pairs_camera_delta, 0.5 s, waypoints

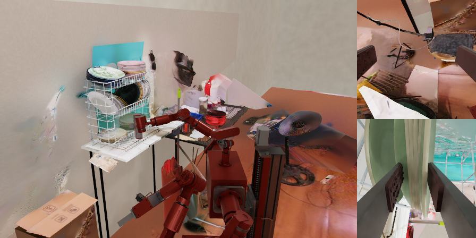R -316 32 1962, -29 -13 95, -5 -99 -15, 26. L -195 388 1053, -74 60 31, 37 -1 93, 94. Base. Head -60 15. Camera 794, 0 -94 -34

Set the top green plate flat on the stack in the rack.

R: position x=-6 y=+7 z=+5 rotation rx=-2.8 ry=+1.3 rz=-0.8 grip=-3 | L: position x=+0 y=+0 z=+0 rotation rx=+0.0 ry=+0.1 rz=+0.0 | base forward=+0 left=+0 turn_left=+0.0 | head pan=+0.2 tilt=+0.0
